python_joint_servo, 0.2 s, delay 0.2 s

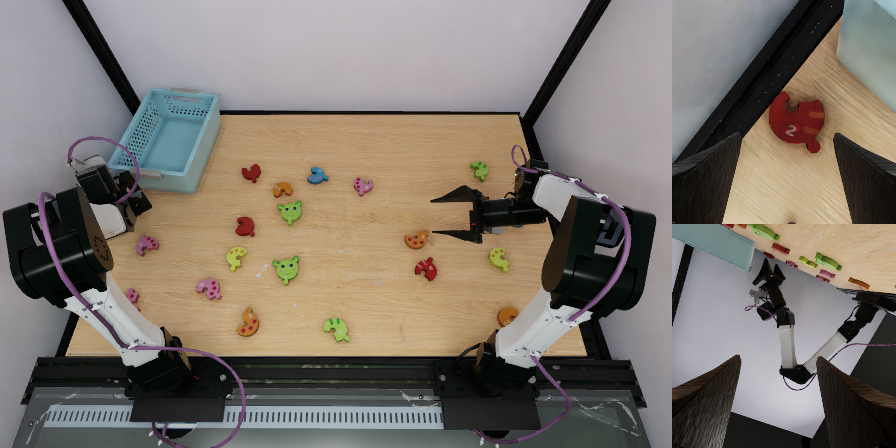R joints -15 102 62 -53 -58 60, 307 -224 148, 20 82 -53, -92 -2 -38, 62. L joints 26 108 48 23 -9 -6, 393 524 40, 64 50 -58, 60 -80 -1, 76. Camera -119 -3 849, 50 0 -86, 0 -100 0
right.servo_j([-0.263, 1.776, 1.076, -0.925, -1.009, 1.052])
right.gripper.move(0.062)
left.servo_j([0.453, 1.886, 0.842, 0.395, -0.159, -0.108])
left.gripper.move(0.076)

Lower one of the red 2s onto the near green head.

left.servo_j([0.458, 1.886, 0.870, 0.460, -0.130, -0.087])
left.gripper.move(0.077)
